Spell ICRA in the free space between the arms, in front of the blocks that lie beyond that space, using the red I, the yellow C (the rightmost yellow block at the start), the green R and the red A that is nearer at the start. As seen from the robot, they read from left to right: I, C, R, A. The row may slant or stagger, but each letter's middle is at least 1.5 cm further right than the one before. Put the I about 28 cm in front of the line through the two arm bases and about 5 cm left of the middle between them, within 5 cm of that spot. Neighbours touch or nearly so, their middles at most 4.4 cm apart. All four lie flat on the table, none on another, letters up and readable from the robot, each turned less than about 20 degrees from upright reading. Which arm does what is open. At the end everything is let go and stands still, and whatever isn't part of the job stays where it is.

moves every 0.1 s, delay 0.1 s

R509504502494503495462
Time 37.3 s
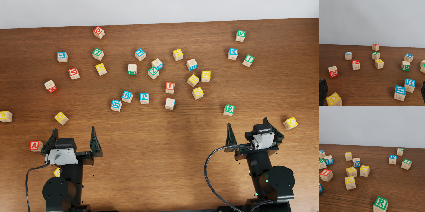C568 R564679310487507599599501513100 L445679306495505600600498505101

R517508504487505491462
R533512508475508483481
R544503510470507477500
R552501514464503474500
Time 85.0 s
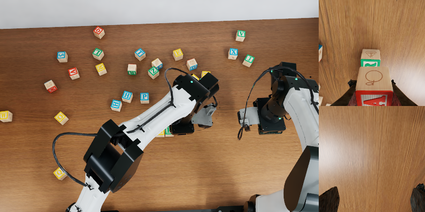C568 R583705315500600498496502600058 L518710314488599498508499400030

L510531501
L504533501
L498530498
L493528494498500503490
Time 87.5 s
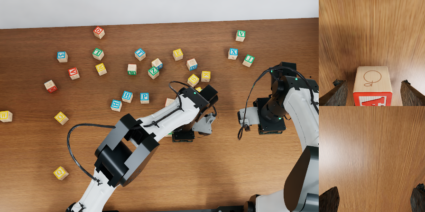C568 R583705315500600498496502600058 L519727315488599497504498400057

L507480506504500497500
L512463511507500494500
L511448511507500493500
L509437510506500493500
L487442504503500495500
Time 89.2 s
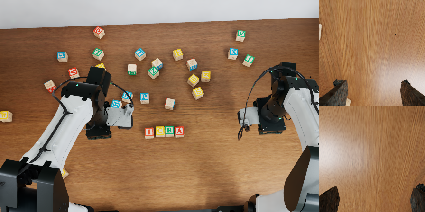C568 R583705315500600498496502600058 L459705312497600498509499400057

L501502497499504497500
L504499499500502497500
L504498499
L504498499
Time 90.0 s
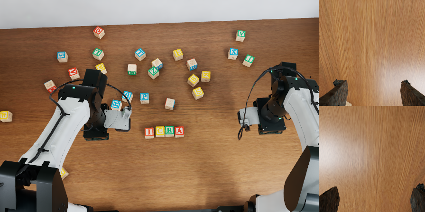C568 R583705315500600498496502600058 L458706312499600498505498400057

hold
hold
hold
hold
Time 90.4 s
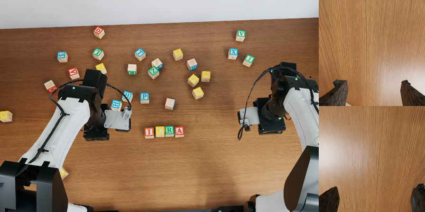C568 R583705315500600498496502600058 L458706311500600498505498400057

hold
hold
hold
hold
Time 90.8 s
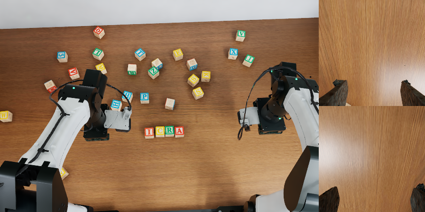C568 R583705315500600498496502600058 L458706311500600498505498400057

hold
hold
hold
hold
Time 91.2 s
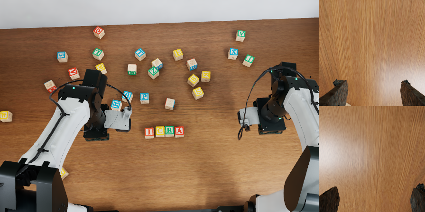C568 R583705315500600498496502600058 L458706311500600498505498400057

hold
hold
hold
hold
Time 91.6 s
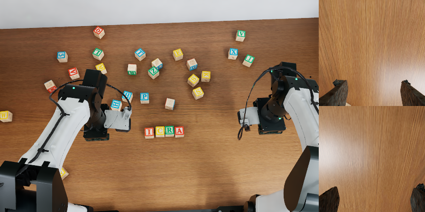C568 R583705315500600498496502600058 L458706311500600498505498400057

done
